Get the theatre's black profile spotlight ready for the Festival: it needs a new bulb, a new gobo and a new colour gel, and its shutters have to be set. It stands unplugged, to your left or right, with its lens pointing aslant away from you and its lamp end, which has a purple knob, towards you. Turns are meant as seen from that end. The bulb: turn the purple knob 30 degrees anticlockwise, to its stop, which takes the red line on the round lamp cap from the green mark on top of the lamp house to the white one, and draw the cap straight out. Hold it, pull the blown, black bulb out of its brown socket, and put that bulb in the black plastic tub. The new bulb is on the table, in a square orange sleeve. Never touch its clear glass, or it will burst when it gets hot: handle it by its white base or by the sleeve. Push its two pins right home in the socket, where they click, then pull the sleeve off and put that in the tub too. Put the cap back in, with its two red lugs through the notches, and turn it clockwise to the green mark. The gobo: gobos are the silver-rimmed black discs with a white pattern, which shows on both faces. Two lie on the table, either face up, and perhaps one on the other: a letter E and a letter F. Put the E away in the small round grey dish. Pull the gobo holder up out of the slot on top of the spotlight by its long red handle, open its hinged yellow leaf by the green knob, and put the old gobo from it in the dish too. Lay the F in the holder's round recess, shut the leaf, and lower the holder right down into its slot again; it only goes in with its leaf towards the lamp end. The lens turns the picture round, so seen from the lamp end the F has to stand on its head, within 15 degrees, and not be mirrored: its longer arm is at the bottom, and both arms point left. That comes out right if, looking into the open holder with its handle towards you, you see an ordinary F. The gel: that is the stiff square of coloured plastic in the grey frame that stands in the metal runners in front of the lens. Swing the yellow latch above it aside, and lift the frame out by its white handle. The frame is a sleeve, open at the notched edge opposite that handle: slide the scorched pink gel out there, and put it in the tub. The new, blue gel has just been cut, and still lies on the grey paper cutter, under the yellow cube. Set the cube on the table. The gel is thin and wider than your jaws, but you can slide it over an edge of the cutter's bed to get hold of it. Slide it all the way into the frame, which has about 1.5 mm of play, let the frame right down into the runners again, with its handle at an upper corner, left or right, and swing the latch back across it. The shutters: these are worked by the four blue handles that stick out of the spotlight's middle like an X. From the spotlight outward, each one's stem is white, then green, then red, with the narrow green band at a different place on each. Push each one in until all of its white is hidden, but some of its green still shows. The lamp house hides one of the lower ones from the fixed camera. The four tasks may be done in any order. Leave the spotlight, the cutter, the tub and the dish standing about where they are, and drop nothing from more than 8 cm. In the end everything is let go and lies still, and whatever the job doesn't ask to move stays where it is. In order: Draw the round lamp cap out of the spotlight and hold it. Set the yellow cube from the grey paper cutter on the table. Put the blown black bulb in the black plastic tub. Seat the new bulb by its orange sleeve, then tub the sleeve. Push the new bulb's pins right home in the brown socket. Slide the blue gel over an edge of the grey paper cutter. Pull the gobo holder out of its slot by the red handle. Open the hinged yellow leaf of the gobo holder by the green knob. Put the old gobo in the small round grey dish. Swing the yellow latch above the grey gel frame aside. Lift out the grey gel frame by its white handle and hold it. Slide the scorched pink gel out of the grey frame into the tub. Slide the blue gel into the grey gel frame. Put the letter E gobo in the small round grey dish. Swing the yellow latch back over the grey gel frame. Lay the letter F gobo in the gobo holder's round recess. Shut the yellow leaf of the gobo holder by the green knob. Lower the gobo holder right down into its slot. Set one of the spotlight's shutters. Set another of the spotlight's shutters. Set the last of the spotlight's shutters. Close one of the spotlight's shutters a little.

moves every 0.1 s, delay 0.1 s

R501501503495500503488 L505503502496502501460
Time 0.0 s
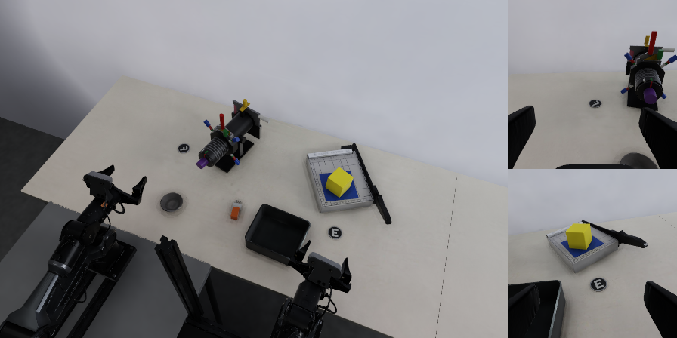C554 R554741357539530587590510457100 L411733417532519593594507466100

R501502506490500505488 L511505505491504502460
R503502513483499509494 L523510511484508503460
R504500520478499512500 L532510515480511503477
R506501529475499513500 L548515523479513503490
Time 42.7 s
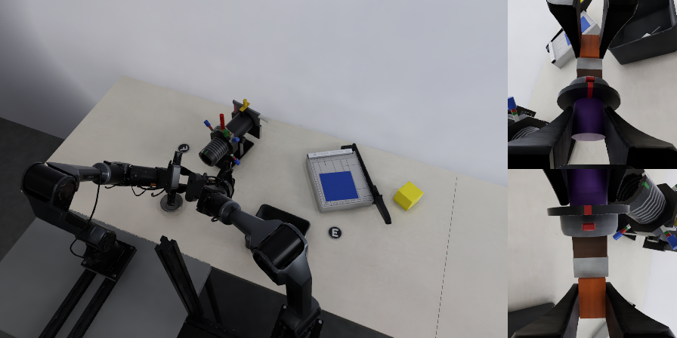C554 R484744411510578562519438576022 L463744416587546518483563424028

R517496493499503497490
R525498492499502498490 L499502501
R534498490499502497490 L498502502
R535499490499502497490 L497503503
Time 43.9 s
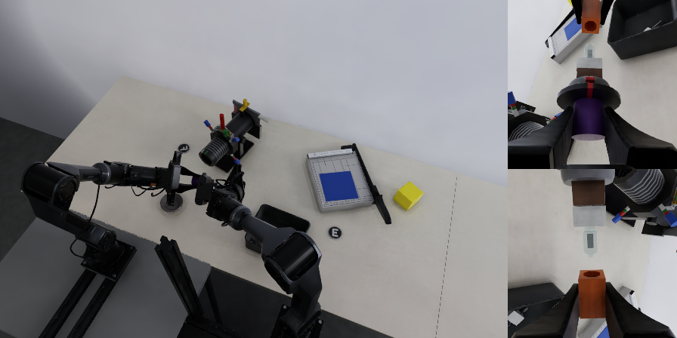C554 R492741407512578562519437576022 L462745417585548520483562424028

R509502500499502497490 L502498497
R505500500
R503500500
R502500500
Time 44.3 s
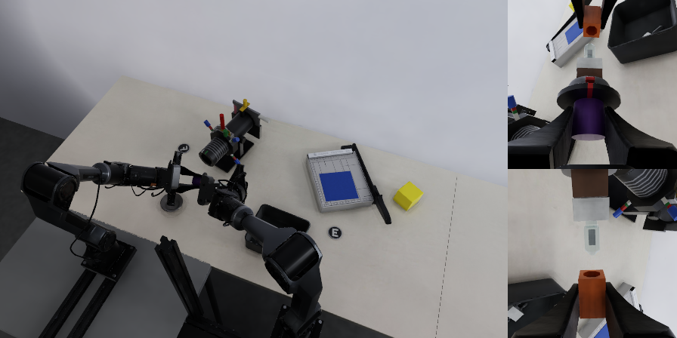C554 R494742407513578561519437576022 L463744417586547519483562424028

hold
hold
hold
hold
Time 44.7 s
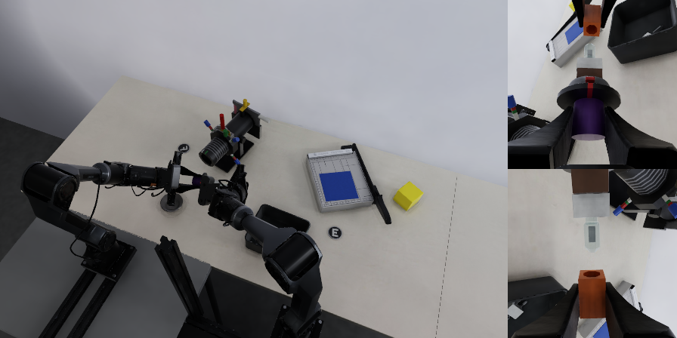C554 R495742407514578561519437576022 L463744417586547519483562423028

hold
R511506492494500499490
R523512483487501498490
R544523467476502498490
R558531454467504500490
R565536446463506506490
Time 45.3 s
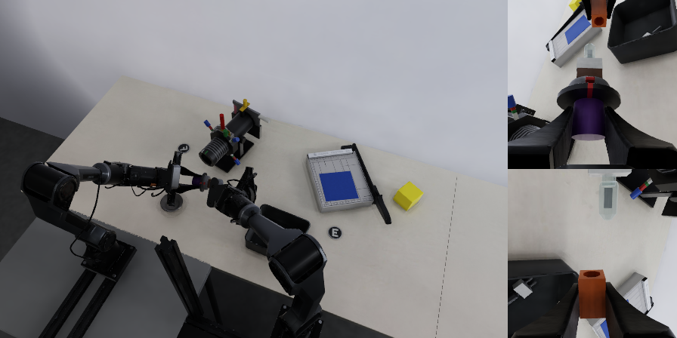C554 R504745402517586548519449584022 L463745417586547519483562423028

R564537443461509513490
R552539450468510517490
R540541458474510519490
R521547473485507514490
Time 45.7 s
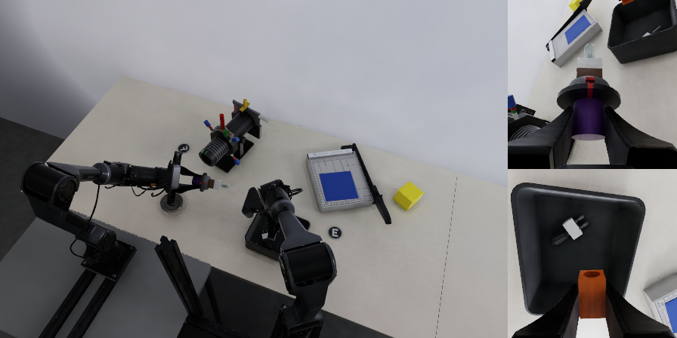C554 R526757386510599509532488594022 L463745417586547519483562423028

R507553486493503508490
R499552496498501504490
R497548501
R497534502
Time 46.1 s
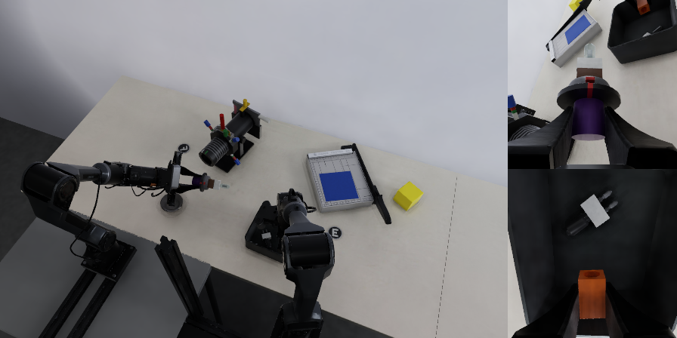C554 R530772380502600498537501593022 L463745417586547519483562423028

R497524501
R497513500
R498508499
R498505498
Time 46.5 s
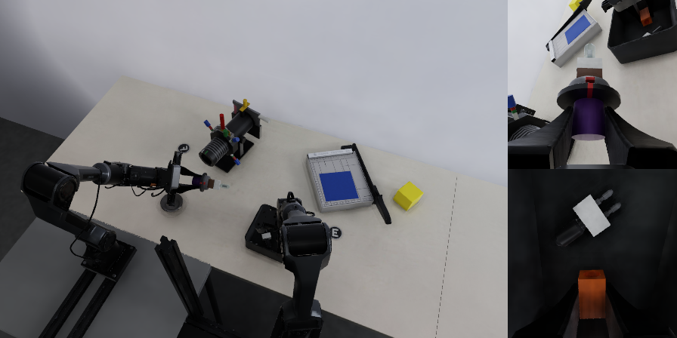C554 R530779381501600499537501593022 L463745417586547519483562423028

R498504497
R498504497
R498504497
R498503498
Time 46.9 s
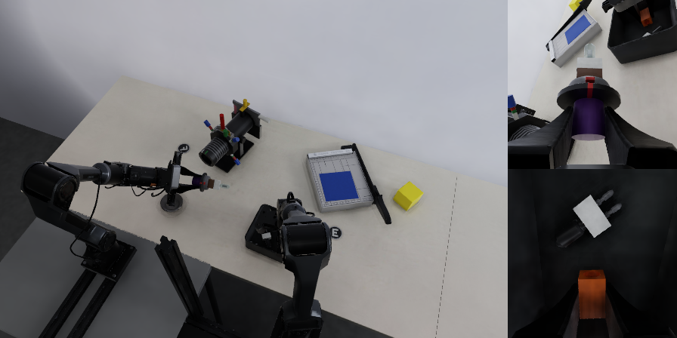C554 R530779381501600499537501593022 L463745417586547519483562423028

R499502499
hold
hold
hold
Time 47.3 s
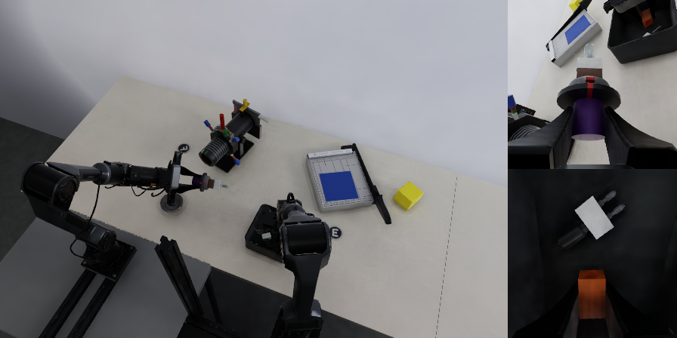C554 R530780380500600499537501593022 L463745417586547519483562423028

hold
R500500500500500500515
R500500500500500500515
R500500500500500500513
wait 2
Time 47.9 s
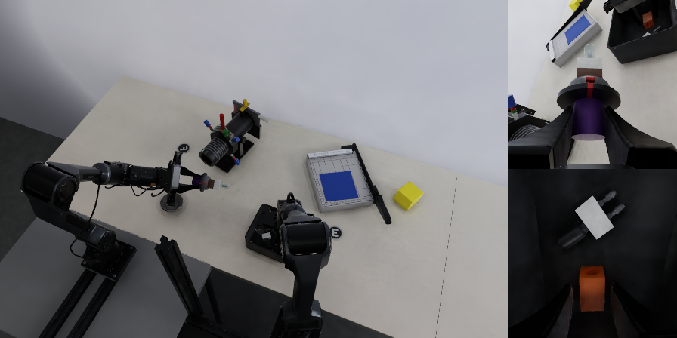C554 R530780380500600499537501593035 L463745417586547519483562423028

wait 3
R500487500
R500475499
R499453500501499499500
R499437502502499499500
R491437507514494494500
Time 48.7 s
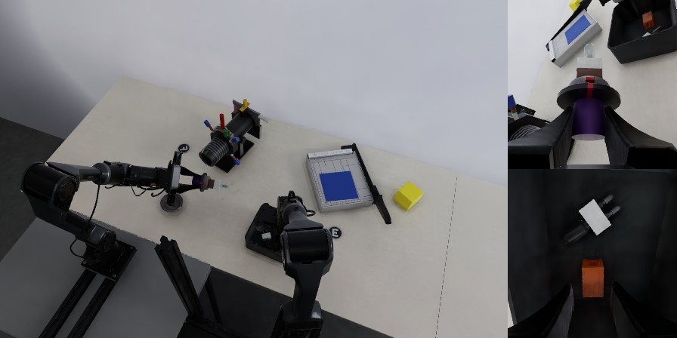C554 R529772380500600500537500593035 L463745417586547519483562423028

R484444510524489490500
R474454517537484490500
R468459523545482493500
R458461530549481504500
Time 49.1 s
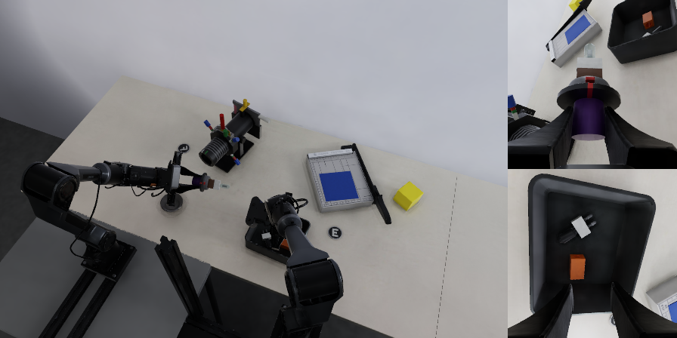C554 R524755383507596526524473593035 L463745417586547519483562423028

R449459534549480513500
R439459536541478525500
R431461536533475533500
R430466535520473536500
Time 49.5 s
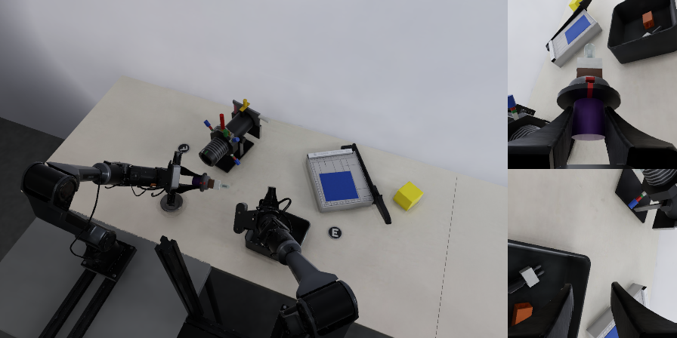C554 R509745394485571568513433573035 L463745417586547519483562423028

R450479522508479527500
R449486518499476527500
R456489517495478524500
R458490518492478523500
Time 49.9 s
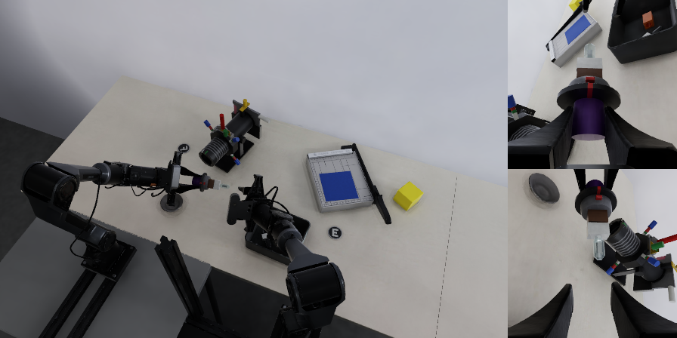C554 R492740403448554567518431570035 L463745417586547519483562423028

R473491510494485515500
R486493504497492507500
R495494501500497503500
R498495502
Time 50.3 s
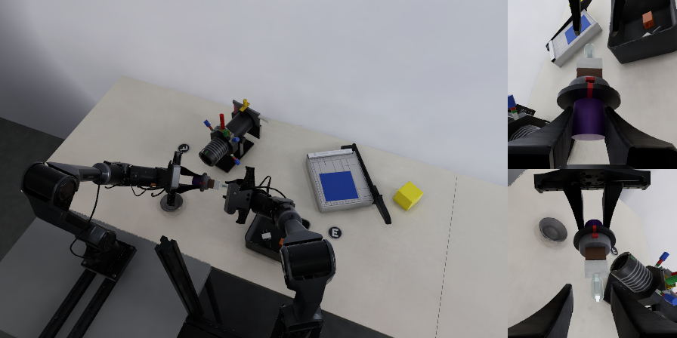C554 R484740406431548554518439577035 L463745417586547519483562423028

R498495502
R499495502
R499495502
R499496502
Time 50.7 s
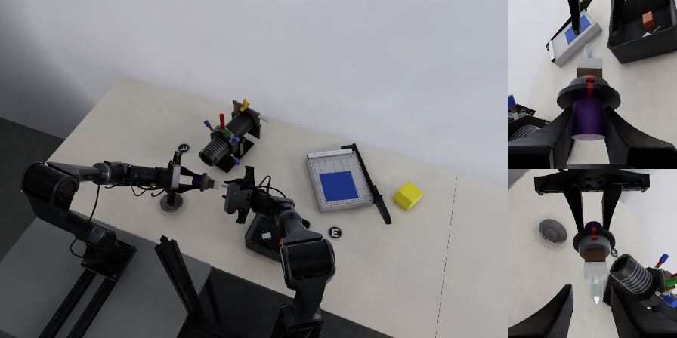C554 R484739406430547554518439577035 L463745417586547519483562423028

R499498501
hold
hold
hold
R497502502499500500517
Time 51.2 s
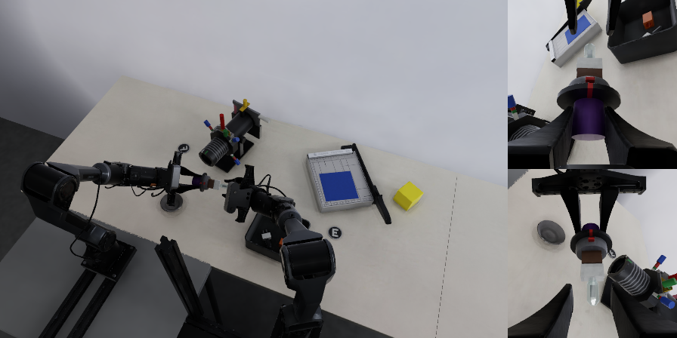C554 R484738407430547554518438576035 L463745417586547519483562423028

R495504504499500500517
R490507509499500500508
R486510512
R485510513
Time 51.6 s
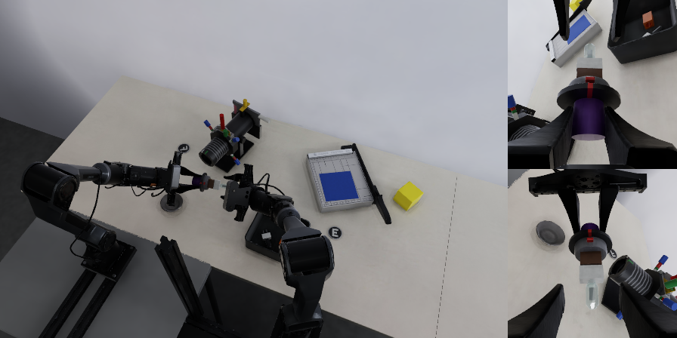C554 R482739408429547553518439577051 L463745417586547519483562423028

R488510512
R490509510
R491508509
R493506507
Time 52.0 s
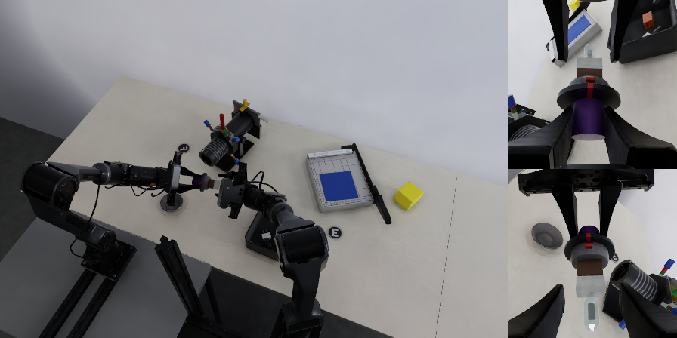C554 R478742412429546553519440578051 L463745417586547519483562423028

R495505505
R497504503
R498503502
R499502501
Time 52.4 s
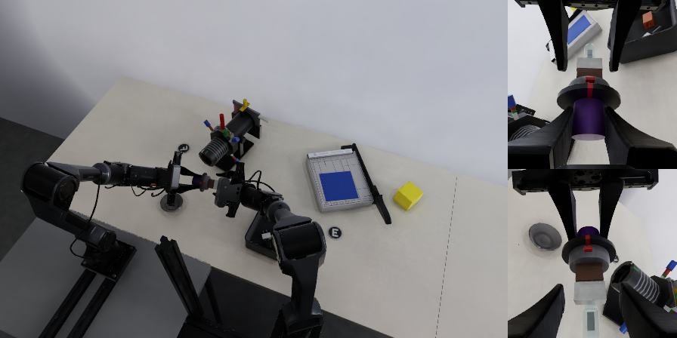C554 R476743413429546553519440578051 L463745417586547519483562423028

R500502501
R500502500
R500502501
hold
hold
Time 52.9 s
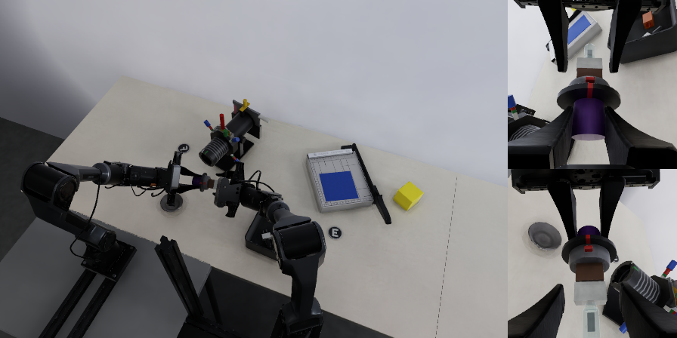C554 R476744414430547553518439577051 L463745417586547519483562423028

hold
hold
hold
R500500500500499499468
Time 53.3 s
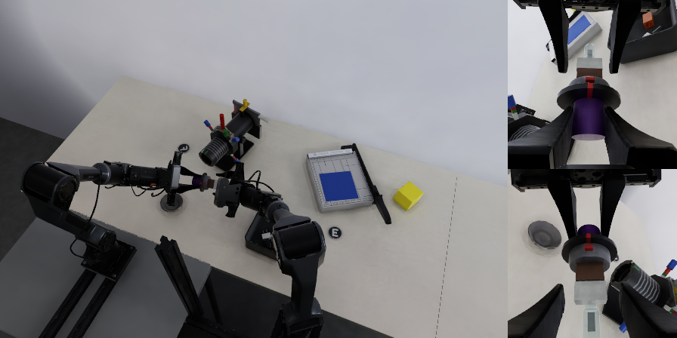C554 R476744414430547554518439577051 L463745417586547519483562423028

R500500500500499499468
R500500499500500500481
R500500499500500500493
R500500499500500500493
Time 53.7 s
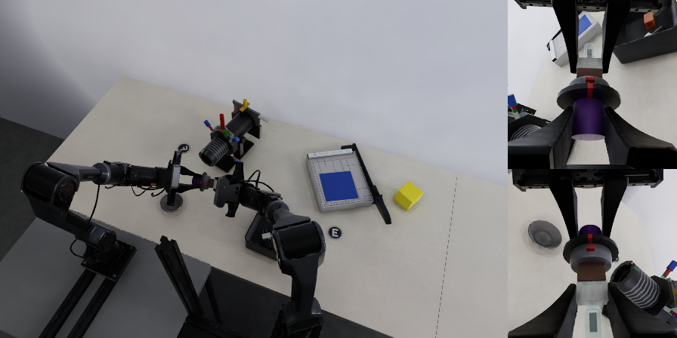C554 R476744414430548553517439577027 L463744417586547519484562423028

R500500499499500500493
hold
hold
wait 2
R499500500
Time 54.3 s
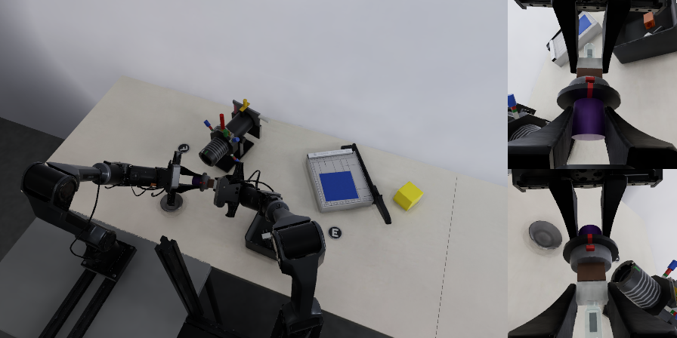C554 R476744414430548553518439578027 L463744417586547519484562423028

R498500500
R497500500
R495500501
R496500501
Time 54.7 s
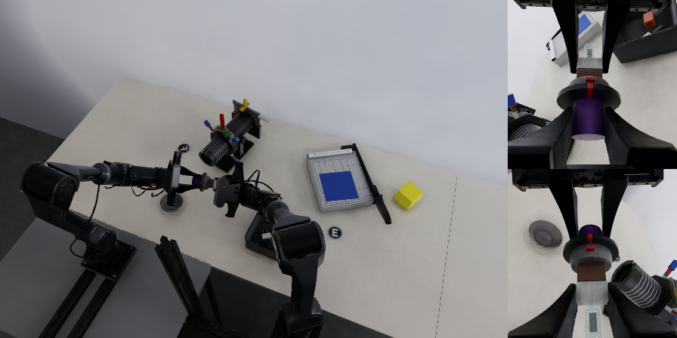C554 R476744414430548553517439578027 L463745417586547519484562423028

R496499500
R496499500
R496499500
R496499500
R496499500
R496499500
R497499500
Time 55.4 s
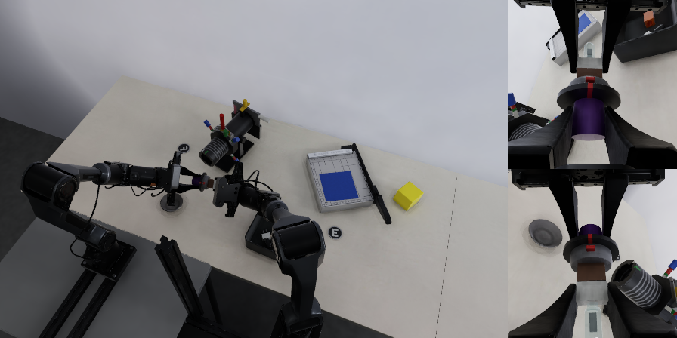C554 R476744414431549554517439578027 L463745417586547520484562423028

R497499500
R497499499
R497499499
R498499499
R498499499
R498499499
R498499499
R498499499
R498499499
R498499499
R498499499
R498499499
R498499499501499501529
R499499499500500501529
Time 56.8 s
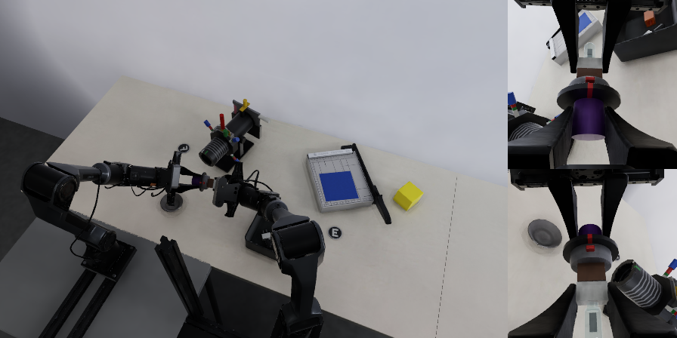C554 R475744414431548553517439578032 L463745417586547519484562423028

R502500500500500500519
R509503504499503498500 L496504506501498503490
R510504505500503498500 L495504507501497503490
R510504505500503498500 L496504507501497503490
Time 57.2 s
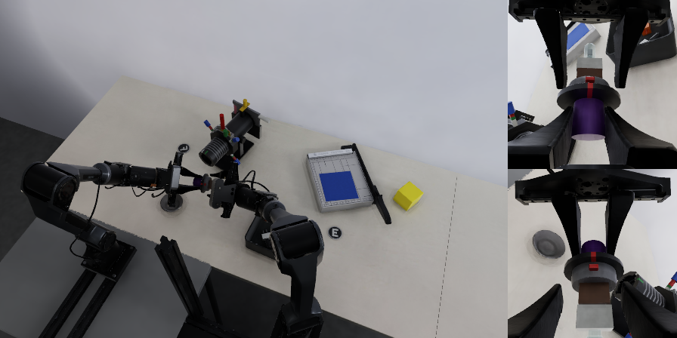C554 R472743412428546551516439578055 L464744415588545517483562424028

R509503504500503498500 L497503505500497502490
R506503502 L498501504
R503502500 L499499502
R506498496 L500499501
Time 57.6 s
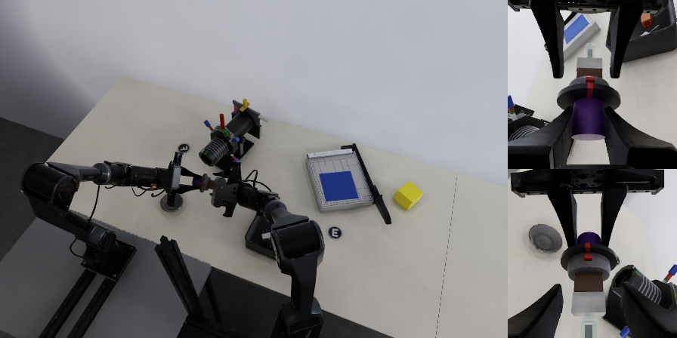C554 R474744414430547553517439577055 L463745416586548519482562424028

R510495492 L500499501
R518488485
R523483479
R531485481500504500500 L498500499498498499490
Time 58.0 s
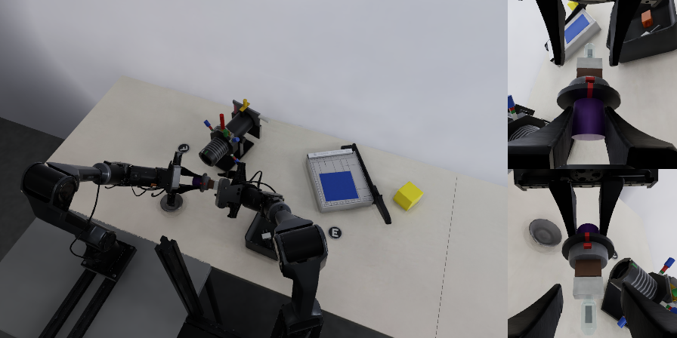C554 R479742412431548555518438577055 L463745417586548519482562424028

R537489486500510500500 L496500498496497499490
R552502500500523497500 L484504495486487498490
R566513513500535494500 L473509492475477496490
R577521523496542491500 L467514492466469495490
